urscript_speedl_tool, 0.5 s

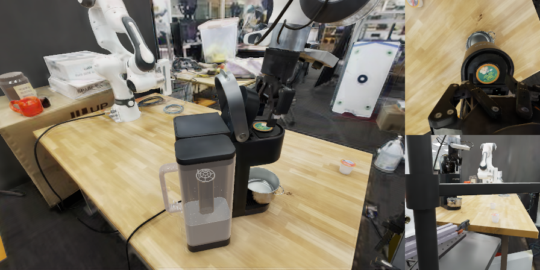R 158 225 471, -12 99 -3, 18 -1 -98, 68. Camera 527, -2 50 87, 100 3 0

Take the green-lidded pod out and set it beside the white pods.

speedl(in_tool([0.002, 0.002, 0.029, 0.00, 0.00, 0.00]), a=5)
rq_move(61)
